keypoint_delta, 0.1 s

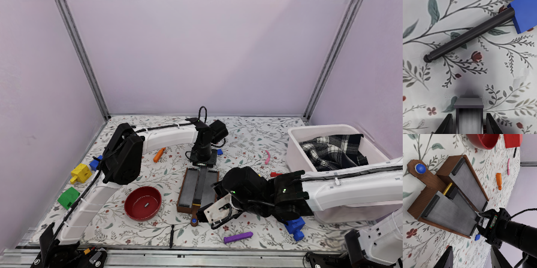R 46 516 337, -50 64 59, -42 -77 48, 42. L 7 621 534, 4 96 27, 99 0 -16, 37. Camera 649, 0 64 77, 100 1 0

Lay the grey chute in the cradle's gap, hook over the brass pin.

R500500500502503498498497502 L499509505492501501501500499
